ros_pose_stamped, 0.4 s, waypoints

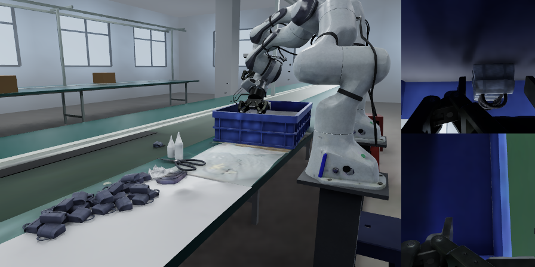R 545 -401 225, -4 46 -89, 100 9 0, 88. L 401 -12 110, -8 78 -62, -100 -9 1, 67. Camera -114 1270 335, 51 -83 -22, -85 -52 0
right_pose: {position: {x: 0.5454, y: -0.4010, z: 0.2252}, orientation: {x: -0.655, y: -0.717, z: -0.162, w: 0.174}}
right_gripper: {position: 0.0884}
left_pose: {position: {x: 0.4013, y: -0.0121, z: 0.1097}, orientation: {x: -0.664, y: 0.607, z: 0.326, w: 0.291}}
left_gripper: {position: 0.0670}

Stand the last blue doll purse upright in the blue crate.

right_pose: {position: {x: 0.5448, y: -0.4008, z: 0.2246}, orientation: {x: -0.655, y: -0.717, z: -0.161, w: 0.174}}
right_gripper: {position: 0.0882}
left_pose: {position: {x: 0.4186, y: -0.0202, z: 0.1621}, orientation: {x: -0.651, y: 0.627, z: 0.317, w: 0.288}}
left_gripper: {position: 0.0663}
